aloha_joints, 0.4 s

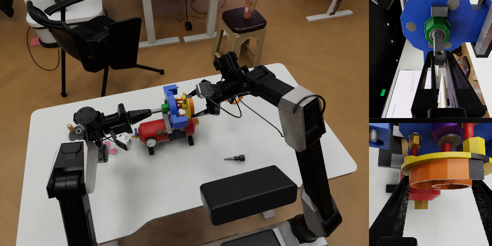R joints 21 129 -117 41 38 -64, 432 -56 168, 23 77 -59, 94 -1 34, 65. L joints -8 133 -68 -72 -75 84, 441 95 171, 6 -100 3, 1 -3 -100, 11. Camera -51 109 805, 55 -16 -82, -27 -96 0
[-0.139, 2.318, -1.188, -1.251, -1.301, 1.468, 0.12, 0.363, 2.253, -2.047, 0.714, 0.658, -1.125, 0.69]

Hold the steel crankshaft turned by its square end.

[-0.139, 2.318, -1.188, -1.251, -1.301, 1.468, 0.00, 0.366, 2.267, -2.073, 0.727, 0.656, -1.122, 0.26]
